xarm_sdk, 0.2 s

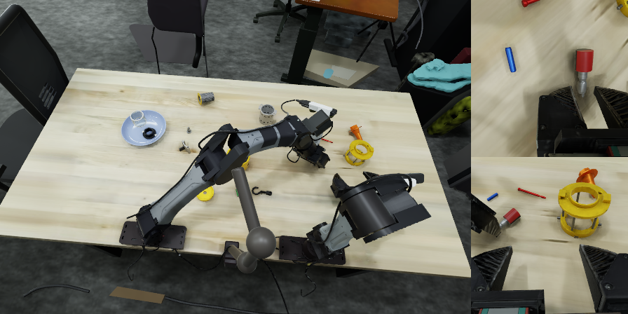R 254 -390 61, 93 17 -34, 18 -98 -1, 92. L 317 -280 21, 9 -50 -86, -62 -71 35, 31. Camera -170 -8 846, 50 3 -87, 9 -100 2
right.set_servo_cartesian([254.3, -390.0, 60.7, -179.0, -70.3, 9.3])
right.set_gripper_position(845)
left.set_servo_cartesian([317.3, -280.2, 21.4, 157.8, -22.1, -32.3])
left.set_gripper_position(281)

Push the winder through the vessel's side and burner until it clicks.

right.set_servo_cartesian([254.2, -390.1, 60.4, -179.0, -70.2, 9.3])
right.set_gripper_position(850)
left.set_servo_cartesian([317.1, -281.1, 17.0, 158.7, -22.3, -32.1])
left.set_gripper_position(272)
